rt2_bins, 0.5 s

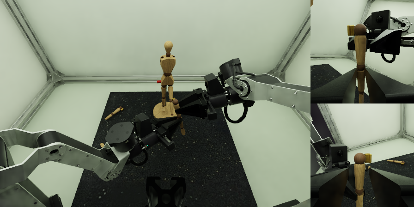R 283 -45 240, -8 96 -26, 95 0 -30, 33. L 268 -45 200, 56 -83 7, -78 -50 38, 13. Camera -44 9 591, 70 4 -71, 3 -100 -3

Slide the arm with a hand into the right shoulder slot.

0 129 115 132 128 128 128 154 128 128 128 128 128 128 243
